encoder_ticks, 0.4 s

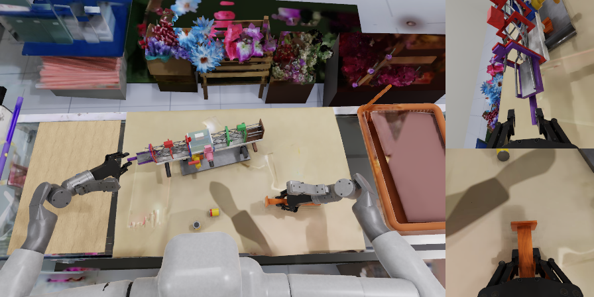R joints 62 94 -83 -108 45 -5 63, 293 -248 46, 5 74 -67, 100 -4 2, 19. L joints -113 97 125 -103 -25 -25 -33, 451 301 121, 61 -68 -42, -66 -13 -74, 30. Camera 41 -40 1125, 40 -1 -92, -3 -100 -1
2757,3121,1107,816,2561,1995,2762,19,767,3150,3465,873,1765,1758,1677,30

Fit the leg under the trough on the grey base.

2757,3121,1107,816,2561,1995,2762,0,901,3193,3395,823,1968,1662,1891,30
